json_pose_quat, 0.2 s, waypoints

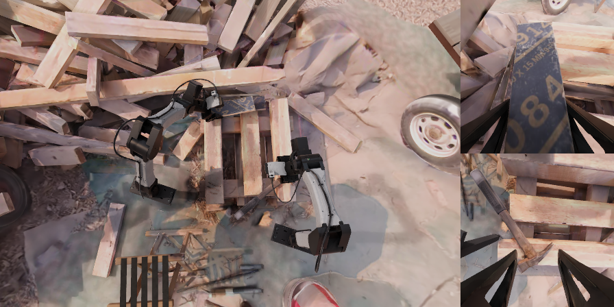R 251 -172 143, -10 32 -94, 91 42 5, 64. L 465 173 69, 35 -66 -66, -88 -48 1, 75. Camera 50 -18 1168, 20 6 -98, 31 -95 0
{"right": {"position": [0.251, -0.172, 0.143], "rotation": [0.127, -0.527, -0.833, -0.110], "gripper": 0.064}, "left": {"position": [0.465, 0.173, 0.069], "rotation": [0.216, 0.785, -0.464, 0.350], "gripper": 0.075}}

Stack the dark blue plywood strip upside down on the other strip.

{"right": {"position": [0.255, -0.176, 0.151], "rotation": [0.108, -0.534, -0.834, -0.081]}, "left": {"position": [0.478, 0.173, 0.064], "rotation": [0.202, 0.770, -0.491, 0.353], "gripper": 0.034}}
